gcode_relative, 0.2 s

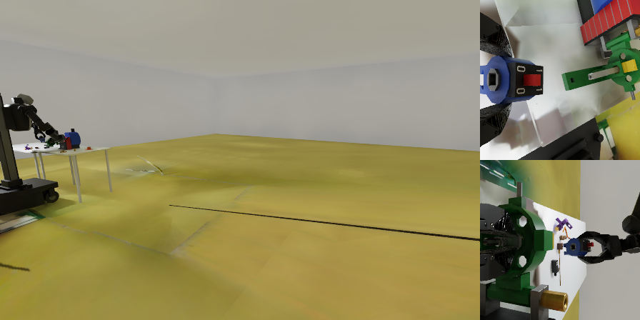R 316 -12 122, 5 97 -26, 100 -5 0, 14. L 360 308 144, -4 -59 -81, -95 27 -16, 62. Camera -1644 -3842 562, 90 38 -21, 39 -92 0

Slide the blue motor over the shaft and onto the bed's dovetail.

T1 G91 G1 X0.0 Y0.0 Z0.0 A0.0 B0.0 C0.0 S0.0
T2 G91 G1 X-12.5 Y-47.0 Z2.7 A-8.1 B4.9 C3.6 S21.0
